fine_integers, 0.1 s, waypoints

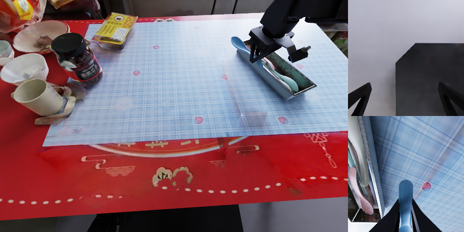R 620 -230 90, 8 5 -100, -45 89 1, 15. L 219 274 -383, 35 0 -94, 0 -100 0, 99. Base. Camera 221 27 422, 50 0 -86, -1 -100 -1
61981,-23018,9040,-7000,29738,516,1460,21943,27365,-38323,-30901,-11,-5652,9910,0,0,0

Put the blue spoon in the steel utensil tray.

64214,-25986,9214,-6104,29980,560,997,22002,27262,-38270,-30914,148,-5867,9908,-1,-1,-6
